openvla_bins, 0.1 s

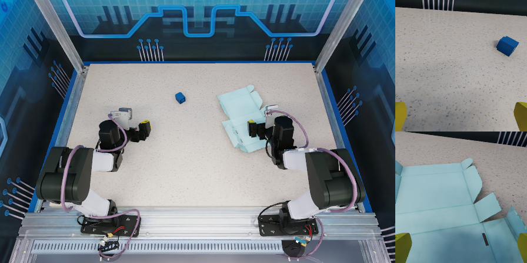R 265 -45 1018, -11 -55 83, 98 -17 1, 93. L -248 -40 1016, 26 -58 77, 96 11 -25, 93. Camera 940, 0 -50 -87

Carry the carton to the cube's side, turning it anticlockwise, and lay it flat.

129 127 128 127 128 126 255 135 126 128 124 128 124 255
